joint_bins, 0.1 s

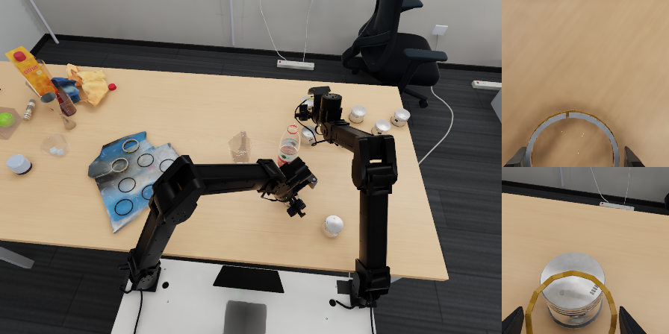R joints 11 134 97 15 0 -2, 646 -187 63, 88 17 -44, 19 -98 1, 58. L joints -57 120 87 -31 -3 -1, 267 -107 23, 24 -34 -91, -83 -56 -1, 58. Camera -158 1 867, 54 3 -84, 6 -100 1

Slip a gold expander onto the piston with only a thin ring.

128 129 129 130 127 128 133 128 128 128 128 128 128 131
